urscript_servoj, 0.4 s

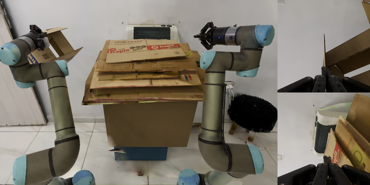R joints -96 -75 -47 -77 128 -101, 328 -307 947, 80 54 -26, -21 -14 -97, 1. L joints 110 -106 64 -137 -110 -91, 388 489 937, 100 -1 -3, -3 -4 -100, 4. Camera -564 1 1213, 83 -1 -56, -1 -100 1
servoj([-1.6687, -1.3084, -0.8231, -1.3385, 2.2332, -1.7617]) # right
rq_move(253) # right
servoj([1.9230, -1.8526, 1.1225, -2.3920, -1.9268, -1.5959]) # left
rq_move(245) # left

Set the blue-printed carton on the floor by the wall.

rq_move(255) # right
servoj([2.0744, -1.8680, 1.3460, -2.4896, -1.9749, -1.7014]) # left
rq_move(254) # left
